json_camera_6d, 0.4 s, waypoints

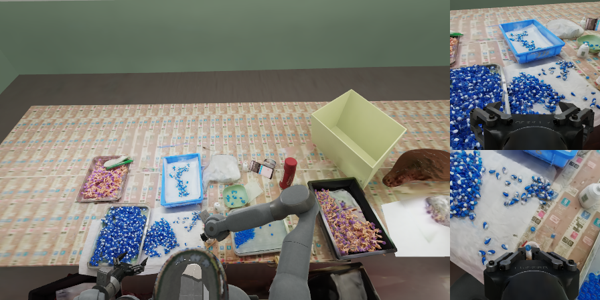R -91 443 1239, -18 45 88, 80 -45 40, 10. L -399 476 1101, 21 -19 96, 97 17 -18, 102. Camera 1297, 0 -66 -75
{"right": {"position": [-0.091, 0.443, 1.239], "rotation": [-0.574, -0.771, 0.277, 0.799, -0.452, 0.396], "gripper": 0.010}, "left": {"position": [-0.399, 0.476, 1.101], "rotation": [0.129, -0.967, -0.222, 0.969, 0.171, -0.180], "gripper": 0.102}}

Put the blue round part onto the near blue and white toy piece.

{"right": {"position": [-0.179, 0.471, 1.232], "rotation": [-0.577, -0.770, 0.271, 0.795, -0.454, 0.402], "gripper": 0.003}, "left": {"position": [-0.399, 0.476, 1.101], "rotation": [0.129, -0.967, -0.222, 0.969, 0.171, -0.180], "gripper": 0.102}}
